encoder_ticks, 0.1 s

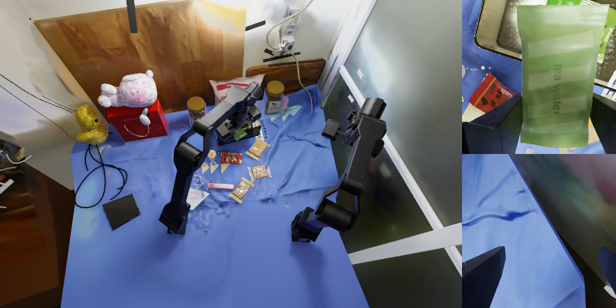R joints -25 79 74 -58 0 0, 293 -371 206, 41 -20 -89, -44 -90 0, 69. L joints -31 119 107 -72 -7 -70, 373 26 123, 16 6 -99, 63 -78 6, 45. Camera -192 17 963, 47 3 -88, 6 -100 0
1760,2942,2890,1382,2053,2052,69,1691,3401,3262,1232,1965,1249,45

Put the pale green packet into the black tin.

1760,2942,2890,1382,2053,2052,69,1712,3481,3406,1197,1940,1390,44
